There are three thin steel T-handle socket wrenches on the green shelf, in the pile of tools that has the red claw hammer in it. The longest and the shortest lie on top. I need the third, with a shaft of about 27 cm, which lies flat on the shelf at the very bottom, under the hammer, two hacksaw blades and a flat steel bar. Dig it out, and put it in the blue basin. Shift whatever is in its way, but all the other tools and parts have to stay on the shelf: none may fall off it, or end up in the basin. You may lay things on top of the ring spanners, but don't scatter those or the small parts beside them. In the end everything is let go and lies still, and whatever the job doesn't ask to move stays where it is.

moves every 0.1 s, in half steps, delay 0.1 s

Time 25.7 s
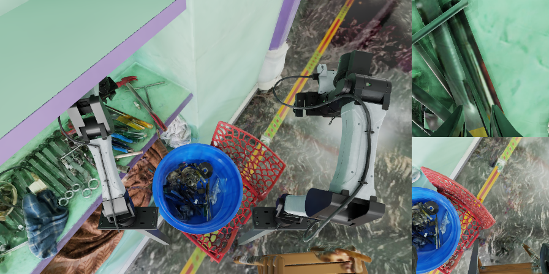C560 R582644360500588548600500499098 L391700410482598506571508570022

L459486449490502493500
L468488456490502493500
L479492468492504493500
L483494476494504494500
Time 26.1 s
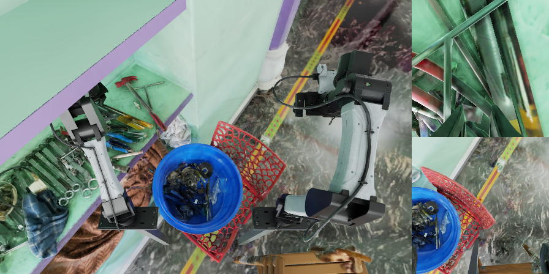C560 R582644360500588548600500499098 L384698402486599500570510571022

L483494480497502497500
L483494482497502497500
L483496480
L486496479497502497500
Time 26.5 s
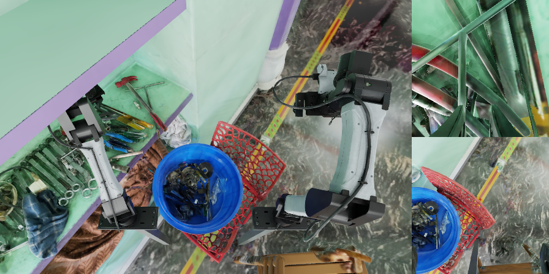C560 R582644360500588548600500499098 L382698399488599498570510571022

L486496477495502496500
L485496481
L488496484
L492494485
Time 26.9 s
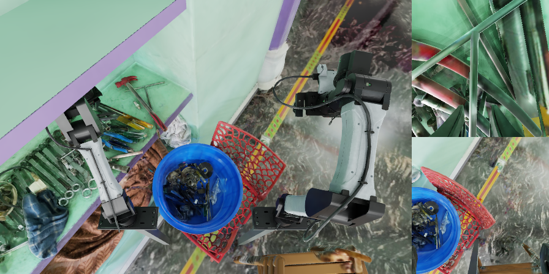C560 R582644360500588548600500499098 L380699397489599496569511571022

L495494490
L496492492
L495494494
L495494494
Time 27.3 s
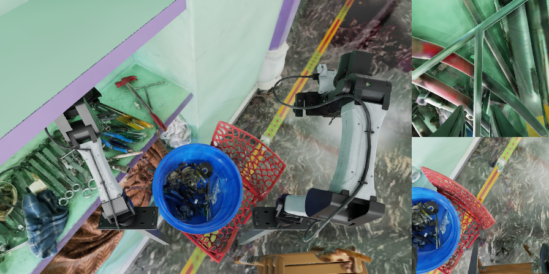C560 R582644360500588548600500499098 L380699396489599496570511571022

L495494494
L495494494
L495494494
L495494494
L495494494
L495494494
L499494497
L500494500
L500496500
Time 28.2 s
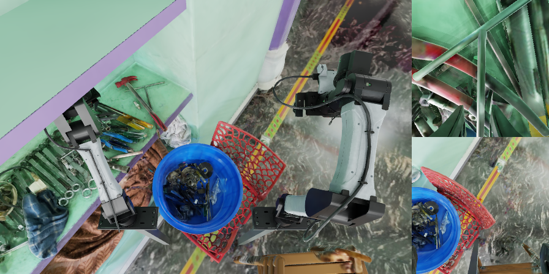C560 R582644360500588548600500499098 L379699396489599496570511571022

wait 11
L503512499500500500495
L504528495500500500495
L505540491
L505546491
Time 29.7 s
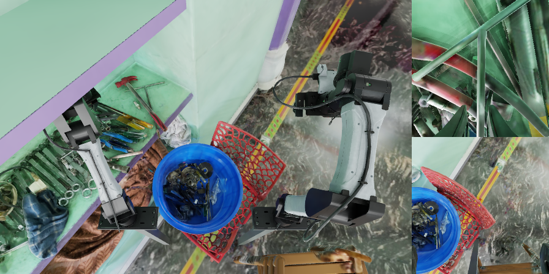C560 R582644360500588548600500499098 L379700396489599497570510570018

L504540493
L504532493
L504522495498500499482
L504516495498500499482
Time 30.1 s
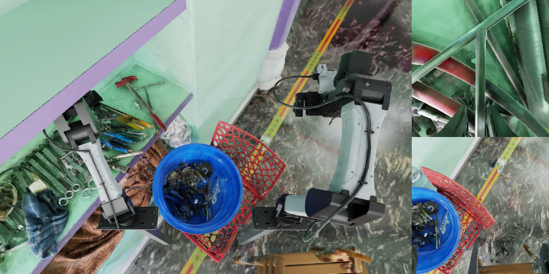C560 R582644360500588548600500499098 L380704395490599496570510570012

L502512494
L502522492494500498500
L502522494
L502522494
L504506495
L503492497
L505472506
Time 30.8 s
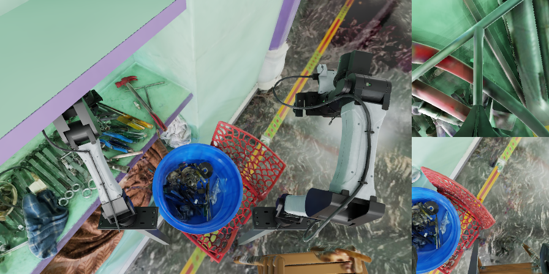C560 R582644360500588548600500499098 L380703395490599496570510570000

L503462516
L503486516
L504520514
L506544506490500497500
